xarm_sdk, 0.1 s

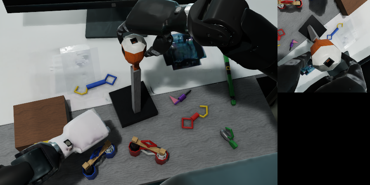R 496 8 344, 15 21 -97, 55 80 26, 51, tips 3 79 175, 4 153 186, -7 91 119, -27 92 121, -46 95 119. L 407 128 109, 24 -11 -97, 31 -93 18, 0, tips 14 112 161, 16 140 167, 22 103 108, 41 105 108, 58 110 104. Camera 107 80 868, 47 -10 -88, -20 -98 0
right.set_servo_cartesian([496.2, 8.3, 344.1, 165.2, 0.3, 145.6])
right.set_gripper_position(457)
right.move_thumb(2.7, 79.1, 174.6)
right.move_index(4.4, 152.6, 186.0)
right.move_middle(-7.4, 90.9, 119.3)
right.move_ring(-27.5, 92.1, 121.2)
right.move_little(-45.8, 95.0, 119.3)
left.set_servo_cartesian([407.0, 128.4, 108.5, 169.3, -10.7, 20.5])
left.set_gripper_position(0)
left.move_thumb(13.6, 112.4, 160.9)
left.move_index(15.7, 139.6, 166.5)
left.move_middle(21.7, 102.7, 107.9)
left.move_ring(41.2, 105.1, 108.2)
left.move_little(57.9, 109.7, 104.5)

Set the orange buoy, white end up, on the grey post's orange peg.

right.set_servo_cartesian([496.3, 7.0, 335.7, 165.8, -0.1, 145.1])
right.set_gripper_position(315)
left.set_servo_cartesian([407.1, 128.3, 108.5, 169.3, -10.7, 20.5])
left.move_thumb(13.6, 112.2, 161.0)
left.move_index(15.6, 139.3, 166.4)
